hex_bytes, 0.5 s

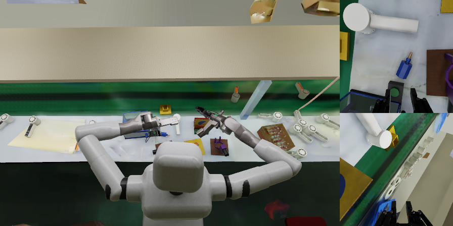R 178 1029 652, -52 49 70, -56 -82 15, 18. L -72 1146 557, 15 96 24, 24 20 -95, 37. Camera 1234, 0 85 52, 100 0 0

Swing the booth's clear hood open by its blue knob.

800800800800800800BED74E848765A2499B4557D6
